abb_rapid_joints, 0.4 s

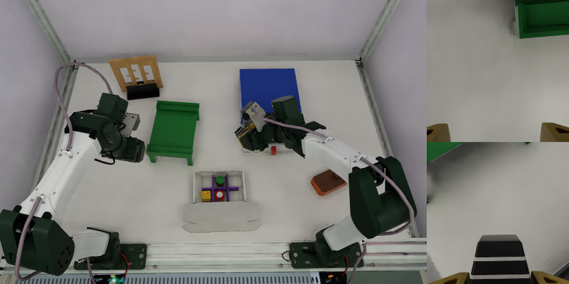R joints 22 88 53 -14 -29 -16, 330 -85 120, 35 67 -66, 79 -59 -17, 30. L joints -13 74 66 -67 0 -3, 252 250 159, 25 -6 -97, -17 -98 1, 47. Camera -168 6 954, 50 0 -87, -1 -100 -1
T_ROB_R: MoveAbsJ [21.9,87.6,52.8,-13.9,-29.0,-15.5], vmax, fine, tool0;
T_ROB_R: g_MoveTo 29.6;
T_ROB_L: MoveAbsJ [-12.7,73.5,65.8,-67.3,-0.2,-2.7], vmax, fine, tool0;
T_ROB_L: g_MoveTo 47.4;

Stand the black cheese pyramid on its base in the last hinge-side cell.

T_ROB_R: MoveAbsJ [21.0,85.1,46.8,3.8,-41.7,-19.4], vmax, fine, tool0;
T_ROB_R: g_MoveTo 24.3;
T_ROB_L: MoveAbsJ [-20.6,81.3,81.0,-74.8,6.7,-13.5], vmax, fine, tool0;
T_ROB_L: g_MoveTo 47.7;
